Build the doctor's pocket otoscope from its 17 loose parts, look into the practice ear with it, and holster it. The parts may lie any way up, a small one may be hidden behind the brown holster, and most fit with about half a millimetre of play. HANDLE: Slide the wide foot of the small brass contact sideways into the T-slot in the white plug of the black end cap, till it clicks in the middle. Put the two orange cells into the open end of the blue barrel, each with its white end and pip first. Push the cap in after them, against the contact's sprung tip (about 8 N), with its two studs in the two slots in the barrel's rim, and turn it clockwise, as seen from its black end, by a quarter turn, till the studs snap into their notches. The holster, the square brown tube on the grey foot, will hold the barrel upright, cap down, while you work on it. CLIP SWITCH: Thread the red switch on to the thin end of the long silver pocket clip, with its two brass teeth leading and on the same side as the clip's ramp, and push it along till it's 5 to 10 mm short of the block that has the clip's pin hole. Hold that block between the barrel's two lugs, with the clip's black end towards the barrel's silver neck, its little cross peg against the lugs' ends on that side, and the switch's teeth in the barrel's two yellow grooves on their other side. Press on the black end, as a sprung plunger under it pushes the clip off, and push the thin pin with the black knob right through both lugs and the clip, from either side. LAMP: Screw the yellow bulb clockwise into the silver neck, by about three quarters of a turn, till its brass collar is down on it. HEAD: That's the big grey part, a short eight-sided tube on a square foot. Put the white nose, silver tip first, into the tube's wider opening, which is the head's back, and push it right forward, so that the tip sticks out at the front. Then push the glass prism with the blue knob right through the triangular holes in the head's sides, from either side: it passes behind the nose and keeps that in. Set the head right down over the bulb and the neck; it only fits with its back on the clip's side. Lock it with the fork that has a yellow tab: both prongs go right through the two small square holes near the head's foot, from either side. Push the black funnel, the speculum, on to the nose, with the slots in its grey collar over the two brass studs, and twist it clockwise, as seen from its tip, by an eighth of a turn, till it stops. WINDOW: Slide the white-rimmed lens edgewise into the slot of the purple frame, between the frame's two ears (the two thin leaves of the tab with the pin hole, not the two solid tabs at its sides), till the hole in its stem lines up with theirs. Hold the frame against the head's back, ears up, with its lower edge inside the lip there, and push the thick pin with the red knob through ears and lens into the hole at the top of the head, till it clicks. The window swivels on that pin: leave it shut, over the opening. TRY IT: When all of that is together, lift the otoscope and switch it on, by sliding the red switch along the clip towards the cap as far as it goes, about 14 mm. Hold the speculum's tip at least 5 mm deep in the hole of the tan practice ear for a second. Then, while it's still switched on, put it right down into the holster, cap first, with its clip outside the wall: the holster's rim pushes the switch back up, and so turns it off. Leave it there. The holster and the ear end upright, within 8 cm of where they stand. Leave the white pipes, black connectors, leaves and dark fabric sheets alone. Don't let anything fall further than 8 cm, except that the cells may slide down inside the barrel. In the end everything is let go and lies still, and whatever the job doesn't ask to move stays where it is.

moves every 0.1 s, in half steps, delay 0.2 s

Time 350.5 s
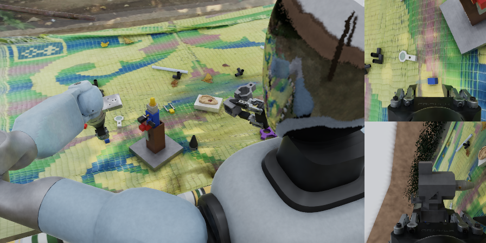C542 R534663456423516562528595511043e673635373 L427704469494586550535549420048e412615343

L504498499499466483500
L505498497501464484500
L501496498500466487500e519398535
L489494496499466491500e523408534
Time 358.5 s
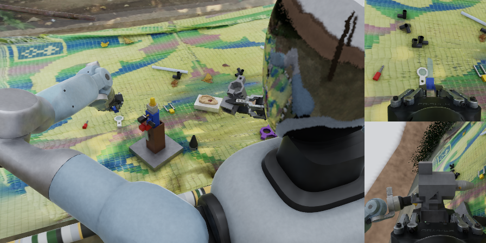C542 R530661455409519538534585539043e673632377 L437696487505579561596480518015e419603357

R495492503511482491490 L542444519519522493490
R494490505511486493490 L535450517516518495490
R495488509512486495490 L538452512514520494490
R493490502513482491490 L548446508517524493490
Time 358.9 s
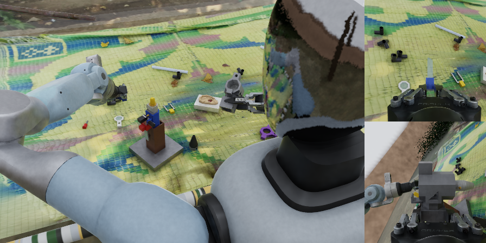C542 R529660454407522528534580550043e671634379 L445687492517571569597475502015e418602355

R496490507510488495490 L535452509514518496490
R496488505510486495490 L539456502512520495490
R494492500511480491490 L551448497514528494490
R496486507510486495490e489492528 L536456499513520498490
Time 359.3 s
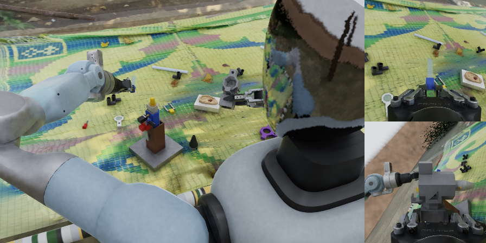C542 R528659454405525519532574560043e669637382 L453679493531563571595472484015e417601353

R496486507510486495490e491484529 L535458496511520497490
R495494503514482490490 L552454487512528495490
R494488506510486495490 L536462492509520497490
R494488505510486495490 L534464485509520499490
